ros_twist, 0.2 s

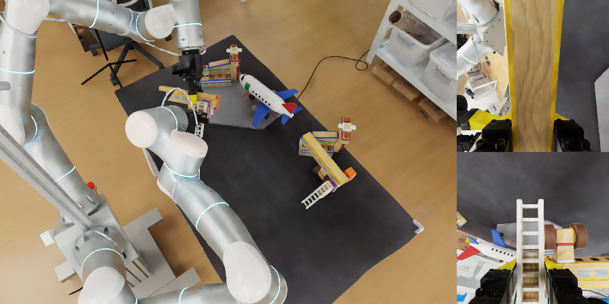R 527 69 225, 65 33 -69, -56 81 -15, 31. L 556 147 194, -32 -67 -67, 66 35 -66, 31. Camera 181 -611 1260, 28 41 -87, 83 -56 0

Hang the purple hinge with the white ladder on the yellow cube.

right_twist: {linear: {x: 0.007, y: -0.007, z: 0.000}, angular: {x: -0.10, y: -0.10, z: 0.25}}
right_gripper: {position: 0.000}
left_twist: {linear: {x: 0.001, y: 0.002, z: -0.003}, angular: {x: 0.00, y: 0.00, z: 0.00}}
left_gripper: {position: 0.000}
